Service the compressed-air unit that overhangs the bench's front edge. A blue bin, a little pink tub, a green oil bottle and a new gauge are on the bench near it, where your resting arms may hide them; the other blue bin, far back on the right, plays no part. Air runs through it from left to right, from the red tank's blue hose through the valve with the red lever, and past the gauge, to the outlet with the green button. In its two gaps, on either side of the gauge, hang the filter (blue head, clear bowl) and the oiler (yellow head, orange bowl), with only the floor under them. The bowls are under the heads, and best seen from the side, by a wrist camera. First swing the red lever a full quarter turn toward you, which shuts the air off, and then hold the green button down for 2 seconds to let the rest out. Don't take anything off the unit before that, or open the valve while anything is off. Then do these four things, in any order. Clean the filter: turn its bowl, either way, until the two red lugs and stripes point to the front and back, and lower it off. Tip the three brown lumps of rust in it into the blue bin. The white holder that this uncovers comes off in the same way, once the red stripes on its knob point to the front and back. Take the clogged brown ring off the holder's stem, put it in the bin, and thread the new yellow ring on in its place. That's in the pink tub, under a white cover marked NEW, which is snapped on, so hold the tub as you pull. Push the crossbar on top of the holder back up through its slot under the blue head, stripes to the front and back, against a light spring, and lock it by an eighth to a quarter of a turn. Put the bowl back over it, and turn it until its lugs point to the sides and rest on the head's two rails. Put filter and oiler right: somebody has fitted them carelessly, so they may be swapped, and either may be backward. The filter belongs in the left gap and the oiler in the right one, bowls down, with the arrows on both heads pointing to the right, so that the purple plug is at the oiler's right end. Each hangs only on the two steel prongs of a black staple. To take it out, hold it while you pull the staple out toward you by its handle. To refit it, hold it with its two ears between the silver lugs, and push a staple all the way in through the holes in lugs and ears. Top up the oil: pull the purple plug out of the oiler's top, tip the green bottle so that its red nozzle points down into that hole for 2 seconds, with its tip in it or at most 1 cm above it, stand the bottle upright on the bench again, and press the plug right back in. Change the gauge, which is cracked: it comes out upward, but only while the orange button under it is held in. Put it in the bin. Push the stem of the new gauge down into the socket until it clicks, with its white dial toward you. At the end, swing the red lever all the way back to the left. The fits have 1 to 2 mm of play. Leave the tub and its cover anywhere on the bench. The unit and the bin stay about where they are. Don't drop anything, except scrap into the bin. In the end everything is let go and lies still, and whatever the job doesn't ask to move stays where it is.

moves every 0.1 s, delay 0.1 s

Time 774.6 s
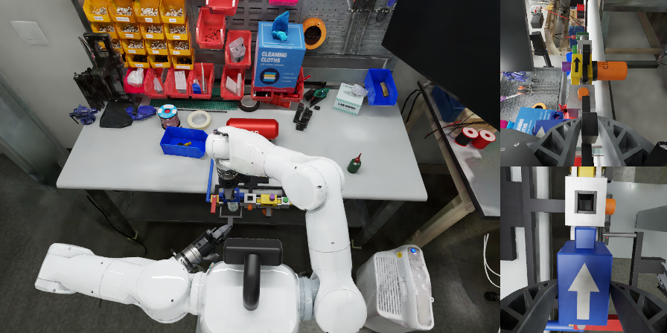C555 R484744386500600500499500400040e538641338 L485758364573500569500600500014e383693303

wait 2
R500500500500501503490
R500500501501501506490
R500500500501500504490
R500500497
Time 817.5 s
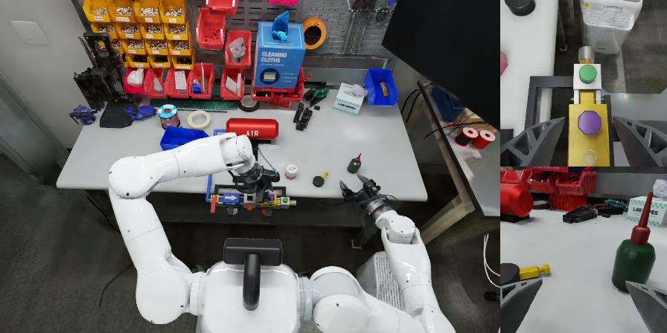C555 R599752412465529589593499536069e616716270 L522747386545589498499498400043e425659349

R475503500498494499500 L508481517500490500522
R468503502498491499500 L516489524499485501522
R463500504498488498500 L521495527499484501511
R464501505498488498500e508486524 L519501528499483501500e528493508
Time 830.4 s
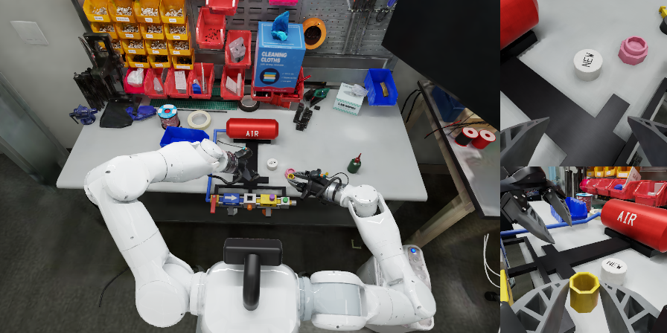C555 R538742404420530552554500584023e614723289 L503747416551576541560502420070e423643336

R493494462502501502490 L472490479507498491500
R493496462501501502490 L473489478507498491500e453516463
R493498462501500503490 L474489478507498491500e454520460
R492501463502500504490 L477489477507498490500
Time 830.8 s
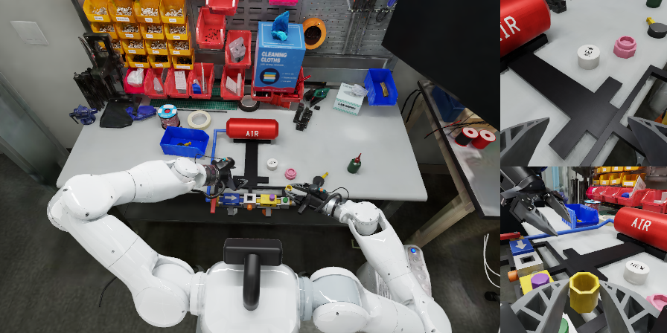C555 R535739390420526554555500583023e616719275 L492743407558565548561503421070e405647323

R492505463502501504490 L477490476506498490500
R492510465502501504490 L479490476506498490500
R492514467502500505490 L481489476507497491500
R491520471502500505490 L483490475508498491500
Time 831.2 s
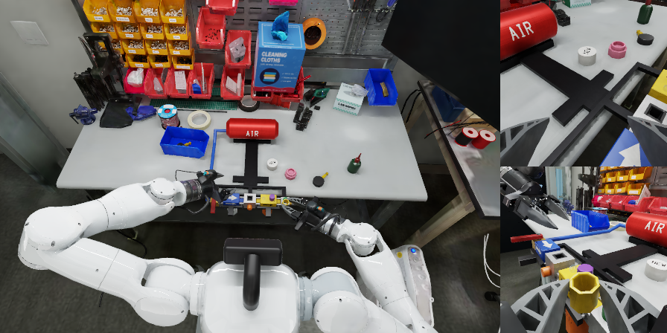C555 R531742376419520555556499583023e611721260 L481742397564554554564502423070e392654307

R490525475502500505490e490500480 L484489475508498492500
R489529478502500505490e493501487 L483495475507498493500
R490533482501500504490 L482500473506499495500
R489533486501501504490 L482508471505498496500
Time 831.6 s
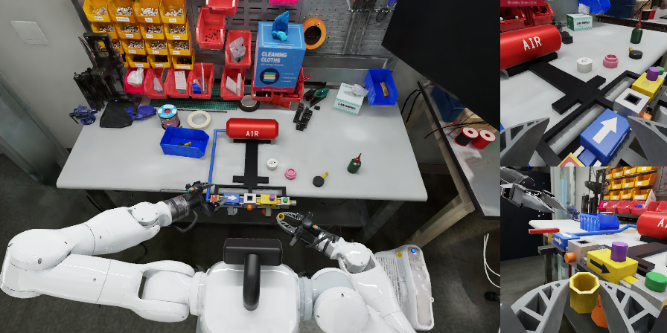C555 R527752367418512556556499583023e606723253 L474740386569539561566501425070e389654295

R489532489501501504490 L483512471505498496500
R488532491501501504490 L486517472505497495500
R487533493502501504490 L487522473504497495500
R487533496502501504490 L492528476504497493500
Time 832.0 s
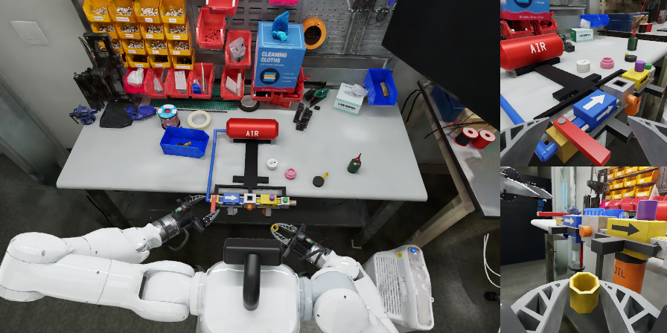C555 R523766363418506557557500582023e600729251 L467744375569528566568504427070e389655293

R487533497502501504490 L495531481505496493500
R486533499502501503490 L502534488505496492500
R485533500502501503490 L507535494505496492500
R491518501 L512534502504496492500
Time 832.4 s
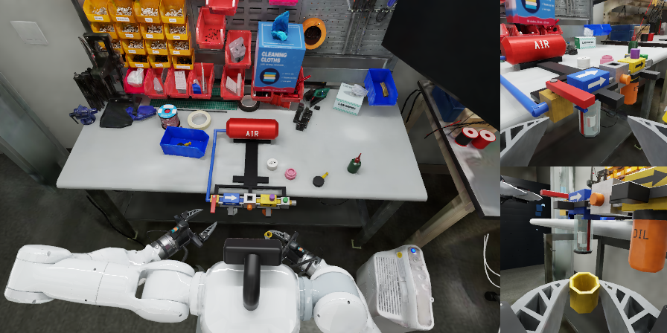C555 R517779362419501559559499581023e592738253 L465756369568517571572504430070e383673294

R497506501 L516532506503496493500
L516526510504497494500
L515520511503497494500
L513516510502498495500
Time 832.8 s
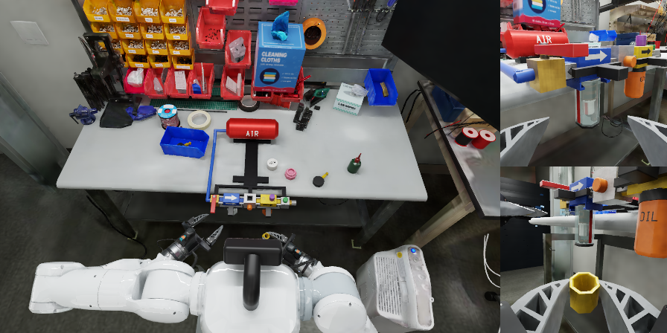C555 R516783362419499559559500581023e589741254 L470768372566508575575502434070e382695292

L509508506501499497500
L507507505502499498500
L506507505
L505508505501499498500
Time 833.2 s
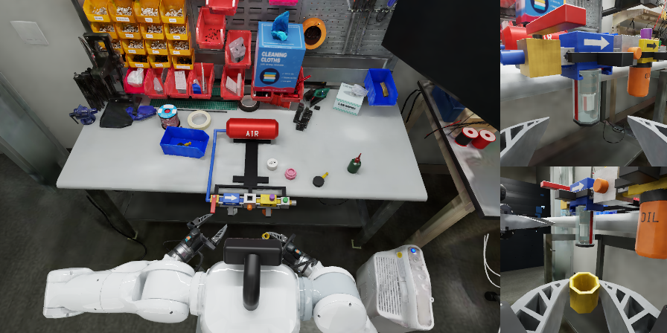C555 R516783362419499559559500581023e589741254 L473772374565504576576501435070e384705291

L505505505
L505505504501499498500
L505505504e505515494
L505505503501499499500
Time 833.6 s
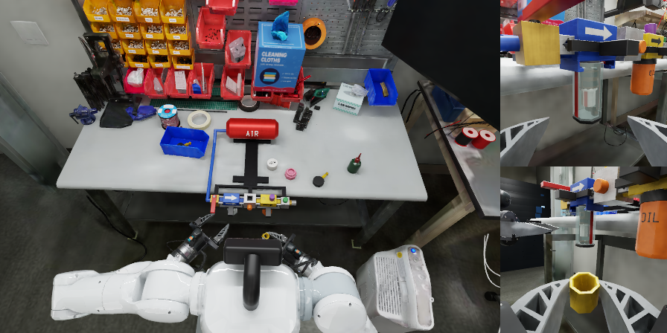C555 R516783362419499559559500581023e589741254 L474775377564501577577501436070e385710291

L504507500
L503506499
L501502499
hold
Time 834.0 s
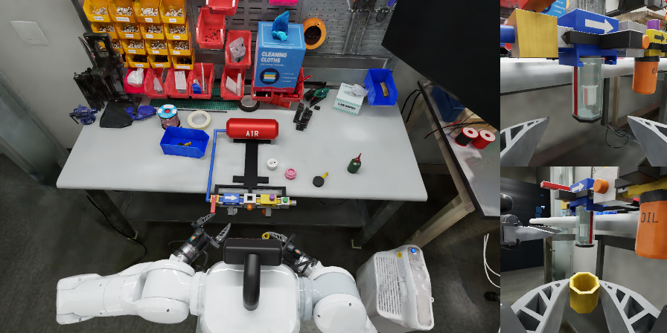C555 R516783362419499559559500581023e589741254 L475776377563501578578500437070e387714289

hold
L509501509500494499500
L516501517501489499500
L518496512501492497500
L514497510500491497500
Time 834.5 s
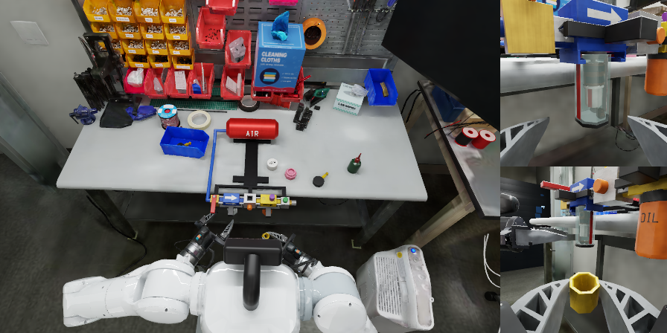C555 R516783362419499559559500581023e589741254 L479777382556500583583501444070e389720288

L510499512500490499500
L512498509500491498500
L509498507500493499500e513519490
L507498505500493499500e514518489
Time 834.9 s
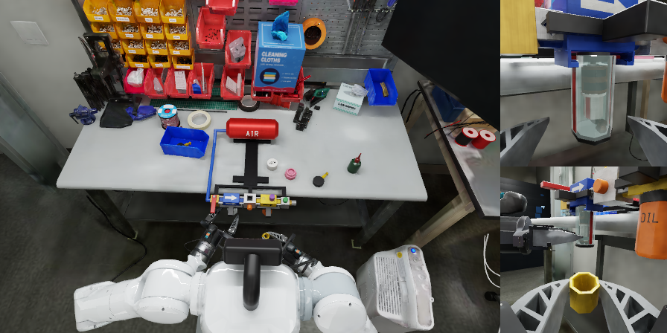C555 R516782362419499559559500581023e589741254 L482777386545500589589501455070e394727286

L505500504500491498500
L506501504500491498500
L505500506500492499500
L503499504500494499500
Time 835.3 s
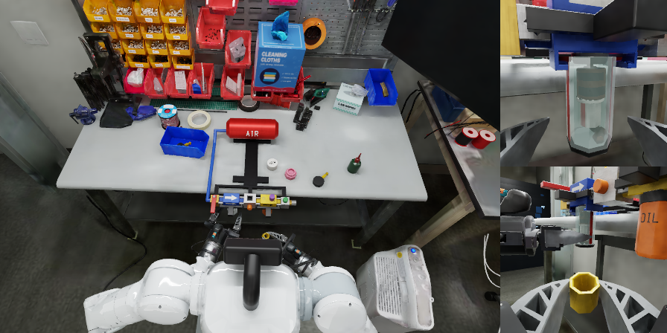C555 R516782362419499559559500581023e589741254 L484777389534499594594501466070e400734283

L502499503500490499500
L500500502500484499500
L502499499500482498500
L503500498499482498500
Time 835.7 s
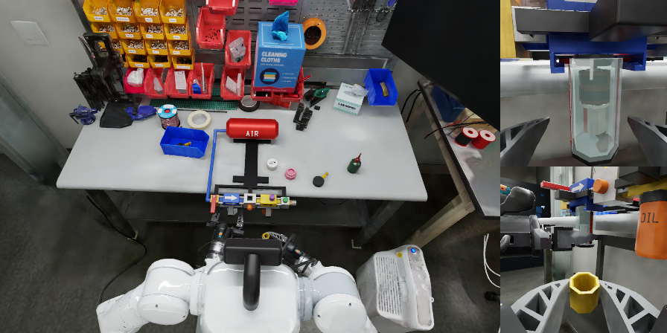C555 R516782362419499559559500581023e589741254 L483776391516499599599502484070e407741280

L505501498499490498460e528517487
L506500498500497498460e514507492
L500502499500499499460
L500502499499500500462
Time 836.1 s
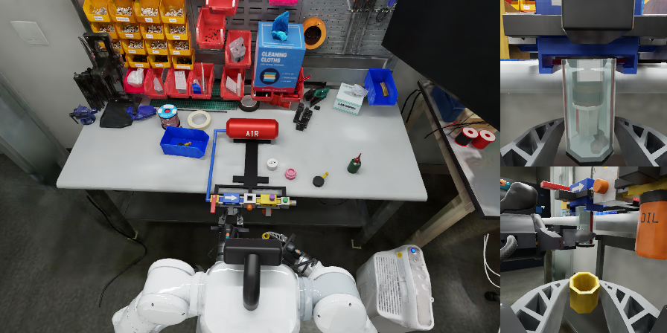C555 R516782362419499559559500581023e589741254 L484776390504499600600500496039e417747276

L500502499499500500462
L500501499500500500462
hold
hold
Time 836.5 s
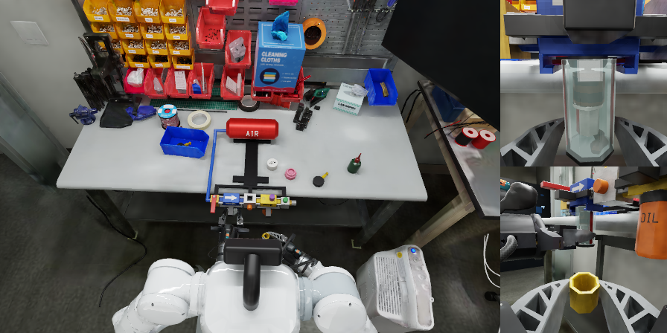C555 R516782362419499559559500581023e589741254 L484776390504499600600500496039e416747276

L501501499499508500490
L502501499499515500490
L500501499500519502490
L500501500500519502490
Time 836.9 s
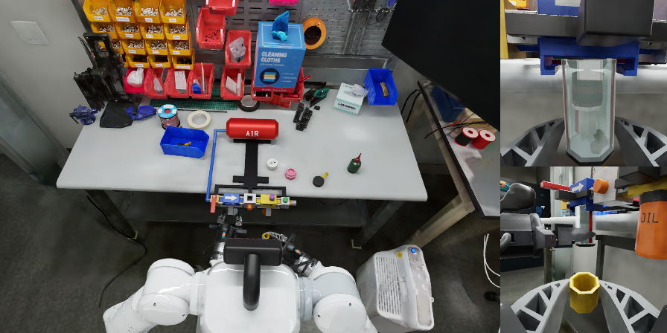C555 R516782362419499559559500581023e589741254 L485776390517499598598498483039e409742278

L500502500500519503490
L500502499500519502490
L499502499501519502490e479477510
L499502499501519503490e484480510
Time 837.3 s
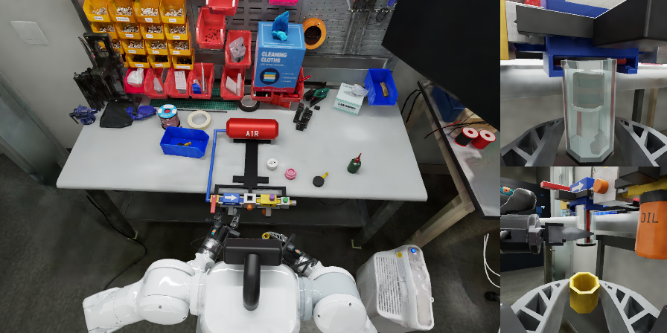C555 R516782362419499559559500581023e589741254 L486776390543499590590498456039e398732284

L499502499500518502490
L499502499500518502490
L499502500501519502490
L499502500501519502490
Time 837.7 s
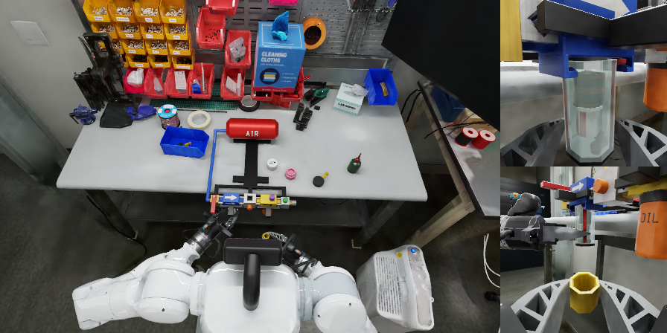C555 R516782362419499559559500581023e589741254 L487776389566499575575498434039e393726289

L499501501501518502490
L499499502501517501490
L499496504501517501490e506508514
L500495505502517500490e510512516
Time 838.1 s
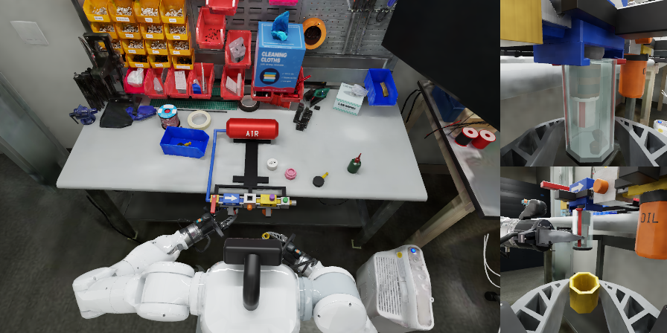C555 R516782362419499559559500581023e589741254 L487778387584501554554498416039e393725296

L500494505502517499490
L502496504502518500490
L501494507502517499490
L502493507502517499490
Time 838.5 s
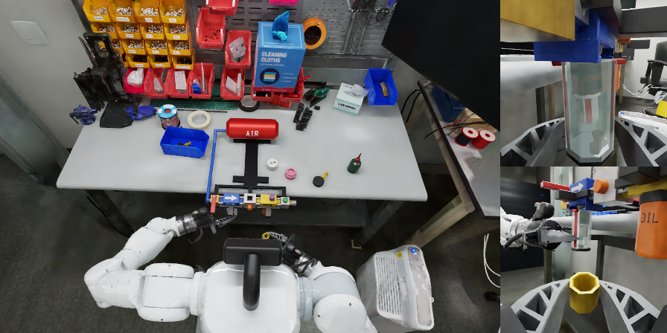C555 R516782362419499559559500581023e589741254 L486778386596501529529498404039e398729304

L503493507502509499490
L503493508
L502496503
L501498502
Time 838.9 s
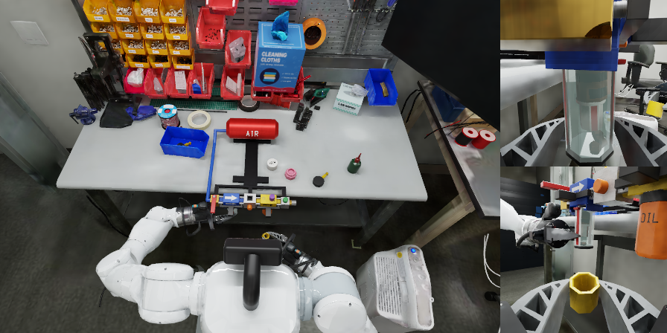C555 R516782362419499559559500581023e589741254 L487777387598500518518499402039e402732311

L501498502
L501498501
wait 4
L500507500
L499514500
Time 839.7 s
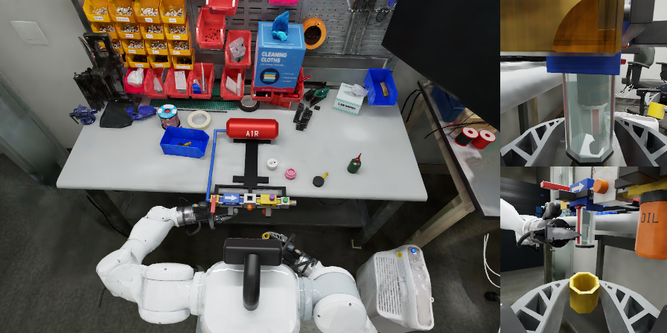C555 R516782362419499559559500581023e589741254 L487776387598499518518500402039e402732311

L501525500
L502532500
L503535500
L504534500
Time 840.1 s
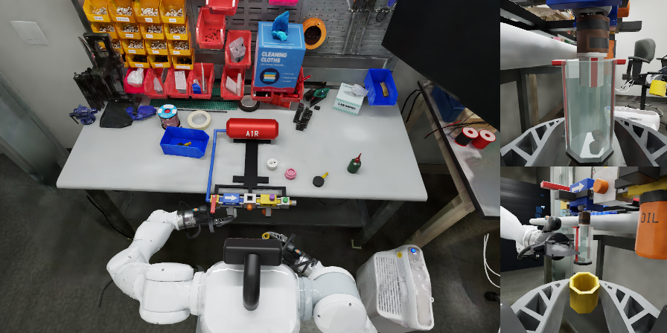C555 R516782362419499559559500581023e589741254 L486787387598500518518500402039e408737314

L491519497499496499490
L479505493499492499490
L466501489499491501490
L463503485498491501490
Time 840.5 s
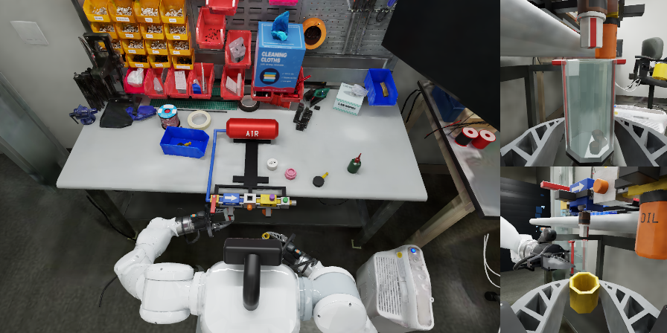C555 R516782362419499559559500581023e589741254 L481793386597499525525500403039e411739312

L464496487496489502490
L466492488492488503490
L465488487490489504490
L465487487490488505490e467460464
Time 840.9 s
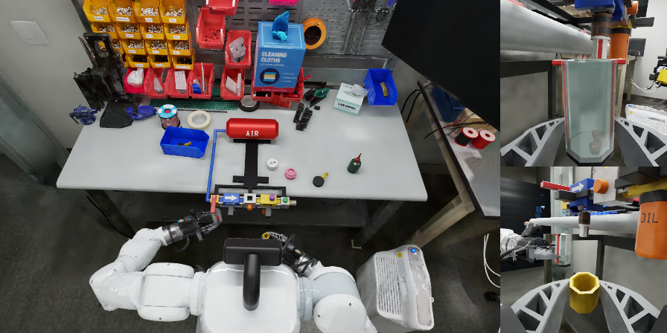C555 R516782362419499559559500581023e589741254 L468790384591503541541494409039e398730300

L466482489489487504490e470453468
L469482487487487502490
L472480490487487501490
L474477495488486501490
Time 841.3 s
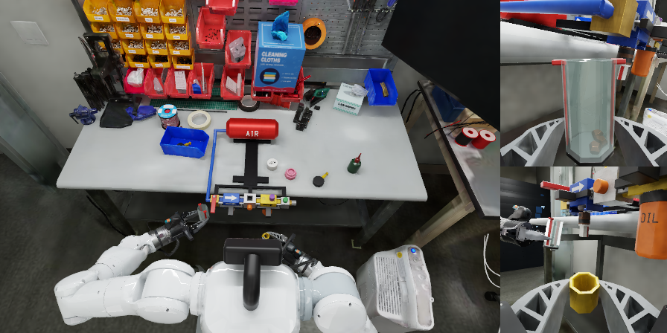C555 R516782362419499559559500581023e589741254 L455781383581512558559482421039e386711291

L479473499488487499490
L483472501488488497490
L488470507489487496490
L492469511489488495490
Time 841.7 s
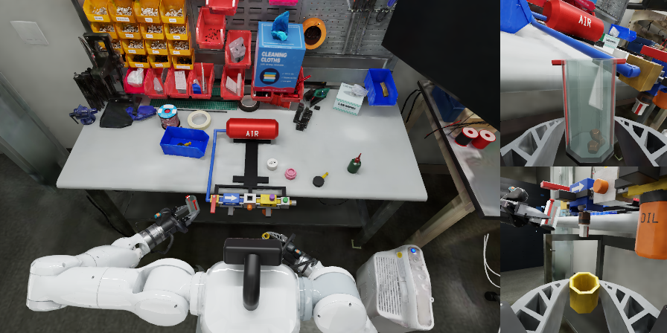C555 R516782362419499559559500581023e589741254 L447768386567519572573467440039e382686294

L497465516491489492490
L499462521492488491490
L504461526493489489490e509466507
L505460530493490489490e508473504
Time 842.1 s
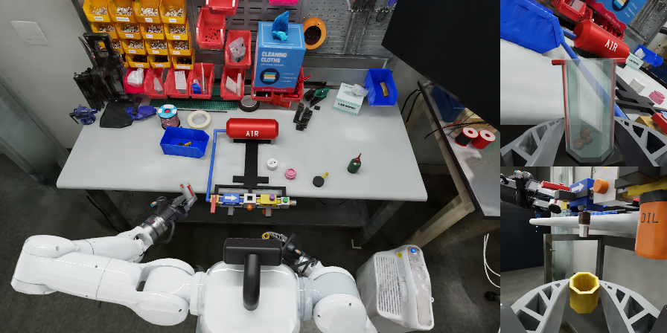C555 R516782362419499559559500581023e589741254 L445754394555522581577450462039e384670299

L507464533493491489490
L507464538495491488490
L505470536496493489490
L503478532496495491490
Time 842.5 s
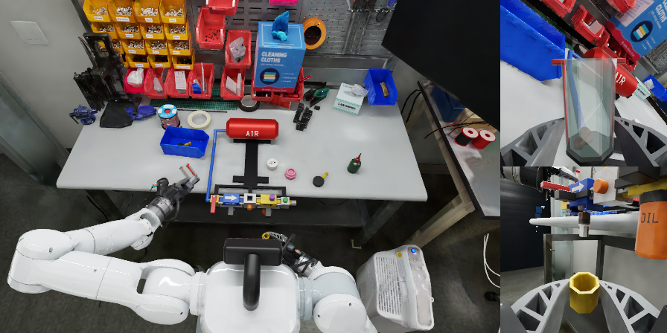C555 R516782362419499559559500581023e589741254 L448741408547523585572434479039e386664299

L500483532496495493490e498509504
L499485533496495493490e497513505
L498493531494495494490
L495495532494495494490
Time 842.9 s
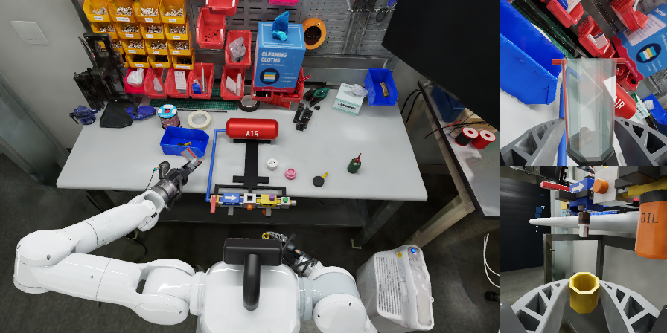C555 R516782362419499559559500581023e589741254 L449734421543525587566426489039e385668300

L494495532494495494490
L492500531493494495490
L493507529491495496490
L495508530491497497490
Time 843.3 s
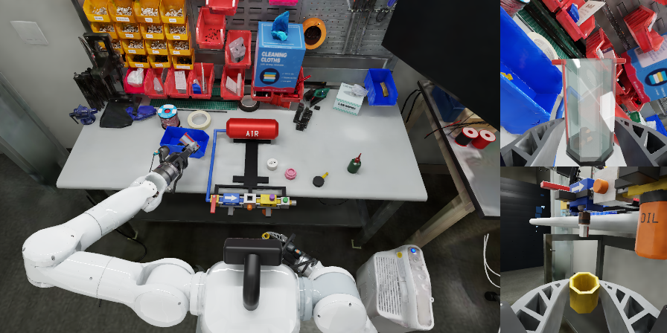C555 R516782362419499559559500581023e589741254 L447729435538529588560420500039e385673305

L496504529492498498490
L497501525494498499490
L497500520495498500490e505502515
L499501511e500509506
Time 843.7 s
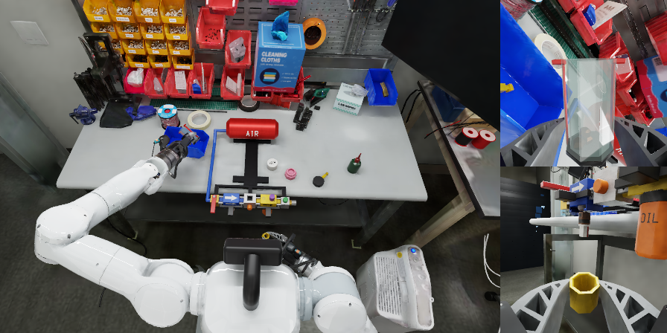C555 R516782362419499559559500581023e589741254 L445730446536537586557419511039e390667316

L497503509498499499490
L496505509497498499490
L498499511498499499490
L500498509498500499490e500508505
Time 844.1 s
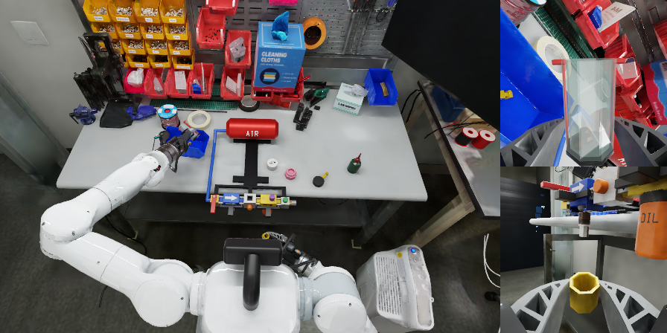C555 R516782362419499559559500581023e589741254 L444730451535540585556418515039e391668318

L499499508e498511503
L497502507498498499490
L496505506497498499490
L500499507
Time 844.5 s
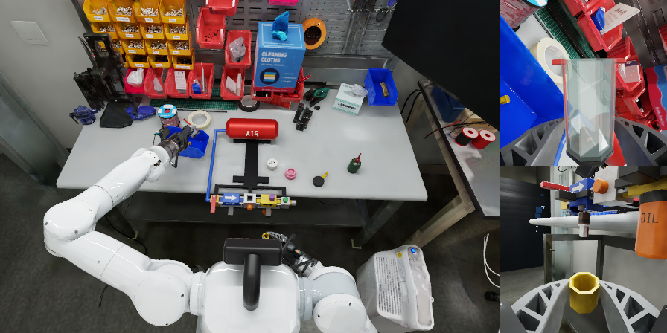C555 R516782362419499559559500581023e589741254 L444730454534542584555418518039e391671320

L500499504493490480490e495519499
L501500502485481461490e485570486
L493508497482477454490
L487519494483482465490e496597484
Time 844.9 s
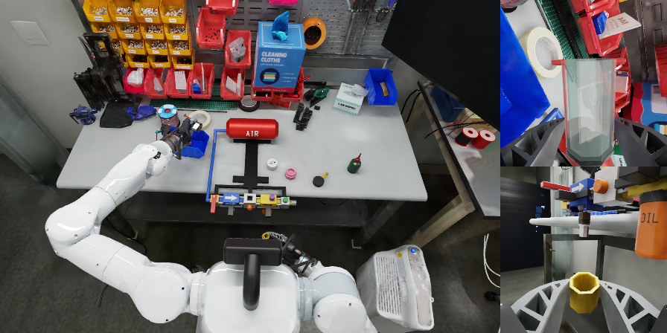C555 R516782362419499559559500581023e589741254 L448724457536539585532410529039e390679321

L478522492478474453490e509619482
L468522491472467440490e530639484
L463524489467461427490e550649488
L455529485470464434490e546630484
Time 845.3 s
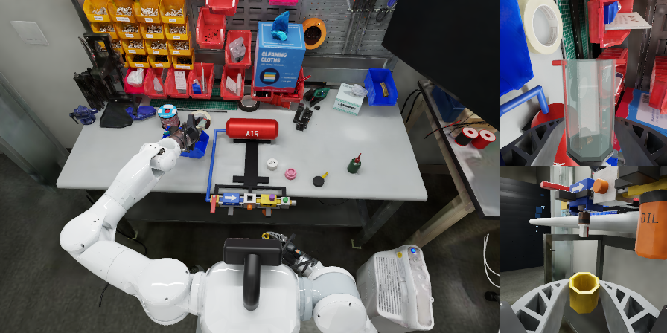C555 R516782362419499559559500581023e589741254 L456721459537539584506408539039e392698323

L444537482472468443490e539608477
L438545480476474455490e530583473
L449545482482482469490e520556475
L475536487490492485490e511529484
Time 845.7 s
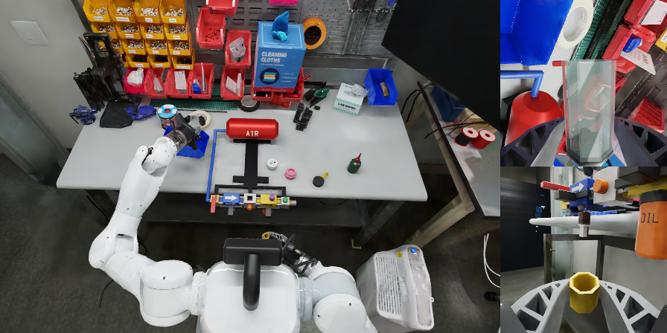C555 R516782362419499559559500581023e589741254 L447723457534540585456427552039e400721322

L499518494496499496490
L502503499
hold
hold
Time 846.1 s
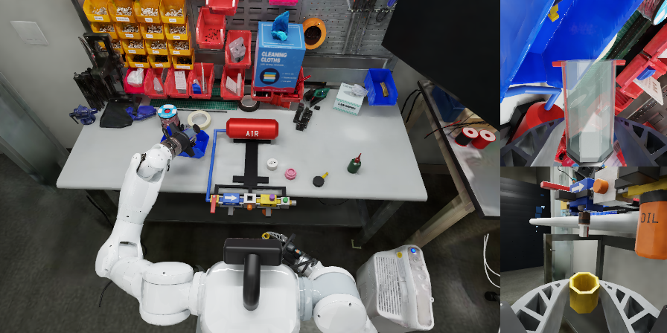C555 R516782362419499559559500581023e589741254 L444730455534543584448434555039e402727319

hold
hold
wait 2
L500500500508510520490
L500500500515519539490
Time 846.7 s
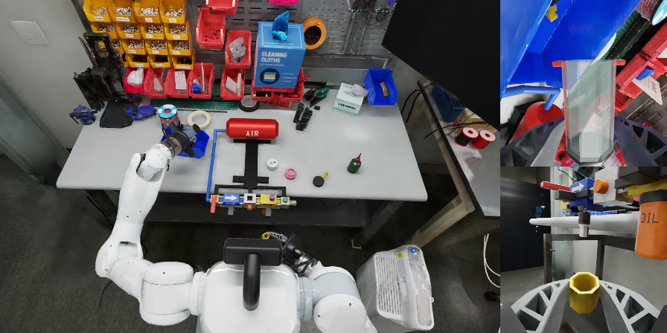C555 R516782362419499559559500581023e589741254 L444729455535542584454430554039e401726318

L494502499516520545490
L492498500517521546490e487480497
L490499488513512534490e485485484
L490501476509503520490
